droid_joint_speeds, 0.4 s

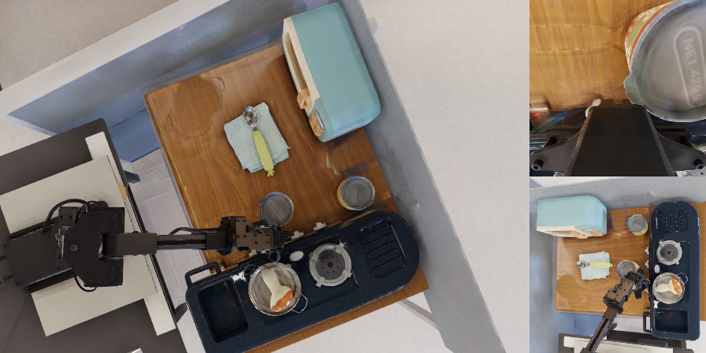R joints -21 22 15 -6 51 -103, 314 -135 44, -2 -10 -99, 100 -8 -1, 10. Camera 329 -81 1008, 3 7 -100, 94 -35 1

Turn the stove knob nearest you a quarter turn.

[-0.04, -0.05, 0.10, 0.02, -0.07, -0.03, 0.83]
